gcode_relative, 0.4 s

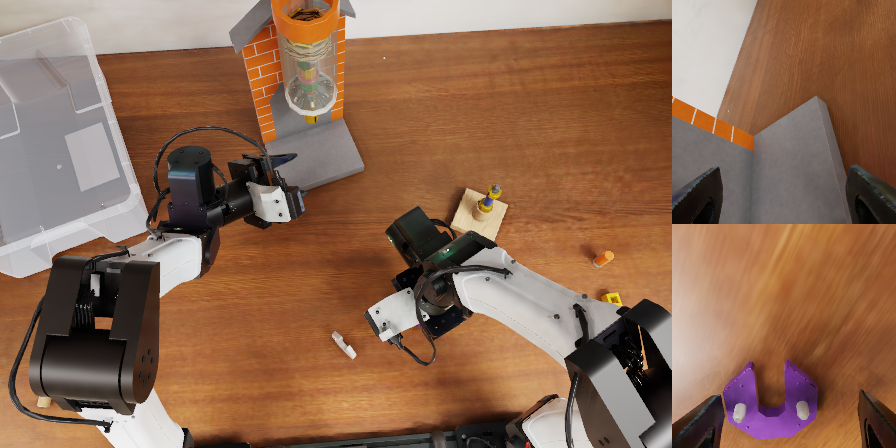R 214 -123 22, 2 4 -100, 89 45 4, 65. L 421 62 103, 48 -81 -34, -73 -16 -67, 60. Camera 23 29 893, 37 -3 -93, -8 -100 0

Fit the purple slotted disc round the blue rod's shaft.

T1 G91 G1 X0.2 Y0.9 Z0.7 A0.1 B-0.1 C0.0 S66.2
T2 G91 G1 X0.0 Y0.0 Z0.0 A0.0 B0.0 C0.0 S59.8
